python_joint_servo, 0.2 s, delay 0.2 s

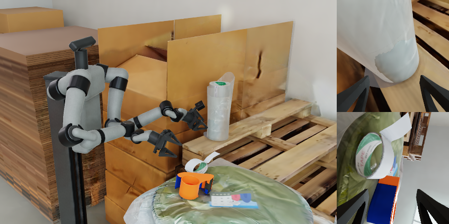R joints -25 46 -64 -128 -57 67 -17, 502 -103 125, 94 -3 -33, 34 5 94, 60. L joints 15 -25 1 -129 -48 58 1, 510 308 96, 65 59 -48, 52 -81 -28, 64. Camera 1008 -1587 874, -32 88 -34, 94 35 0
right.servo_j([-0.430, 0.795, -1.111, -2.234, -1.002, 1.177, -0.291])
right.gripper.move(0.060)
left.servo_j([0.266, -0.433, 0.014, -2.254, -0.839, 1.013, 0.022])
left.gripper.move(0.064)

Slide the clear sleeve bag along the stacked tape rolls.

left.servo_j([0.278, -0.446, 0.054, -2.248, -0.811, 0.982, 0.016])
